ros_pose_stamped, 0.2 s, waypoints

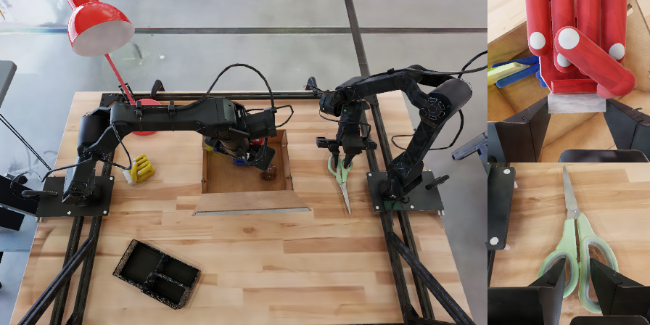R 91 -320 26, -63 3 -77, 6 100 -2, 24. L 81 -9 126, 15 -21 -97, -51 -86 11, 49. Camera -253 8 834, 40 -2 -92, -2 -100 1
right_pose: {position: {x: 0.0914, y: -0.3199, z: 0.0261}, orientation: {x: -0.033, y: -0.941, z: -0.002, w: 0.336}}
right_gripper: {position: 0.0241}
left_pose: {position: {x: 0.0813, y: -0.0088, z: 0.1260}, orientation: {x: 0.958, y: -0.256, z: 0.098, w: 0.082}}
left_gripper: {position: 0.0486}

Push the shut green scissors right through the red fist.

right_pose: {position: {x: 0.1023, y: -0.3169, z: 0.0427}, orientation: {x: -0.113, y: -0.944, z: -0.024, w: 0.309}}
right_gripper: {position: 0.0000}
left_gripper: {position: 0.0053}
